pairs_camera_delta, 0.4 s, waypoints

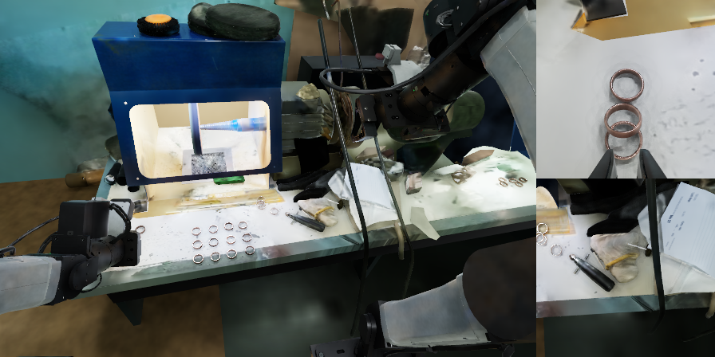R 205 -81 473, -16 32 94, 98 -5 18, 98. L -317 144 592, -11 5 99, 99 0 11, 13. Camera 569, 8 -73 -68

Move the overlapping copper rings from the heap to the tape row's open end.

R: rotation rx=+0.1 ry=+0.0 rz=+0.0 | L: position x=+0 y=-6 z=+1 rotation rx=+0.7 ry=+0.0 rz=+0.3 grip=-1
